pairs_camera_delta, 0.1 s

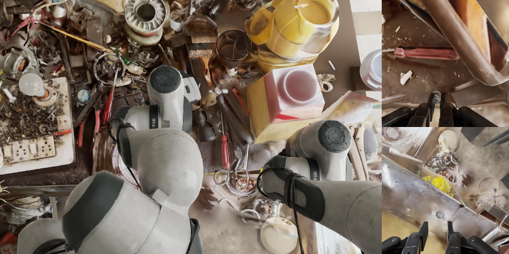R 279 73 1160, -4 16 99, -82 57 -12, 32. L -72 -37 1225, -4 19 98, 91 42 -4, 13. Camera 1212, 0 -21 -98

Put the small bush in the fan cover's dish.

R: position x=+0 y=+0 z=+0 | L: position x=-3 y=-2 z=-4 rotation rx=+0.1 ry=-0.9 rz=+0.3 grip=+15
